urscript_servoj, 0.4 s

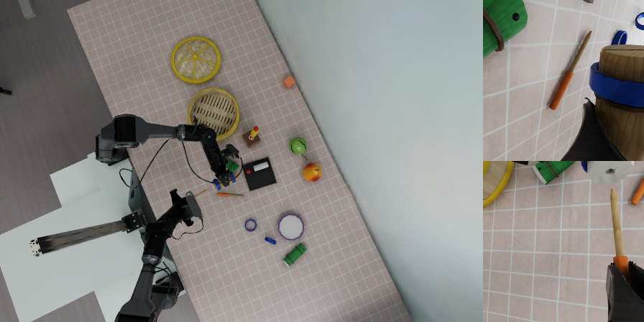R joints 58 87 -53 -25 35 80, 227 -21 121, 44 28 -86, 1 -95 -30, 9. L joints -20 120 -85 -59 59 6, 372 -8 95, -5 -77 -64, 13 -64 76, 38. Camera 407 -88 1199, 5 11 -99, 91 -42 0
servoj([1.0171, 1.5195, -0.9194, -0.4337, 0.6052, 1.3981]) # right
rq_move(232) # right
servoj([-0.3474, 2.1030, -1.4918, -1.0333, 1.0285, 0.1128]) # left
rq_move(158) # left

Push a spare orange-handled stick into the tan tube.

servoj([1.0055, 1.5243, -0.9428, -0.4176, 0.6230, 1.3686]) # right
rq_move(255) # right
rq_move(184) # left
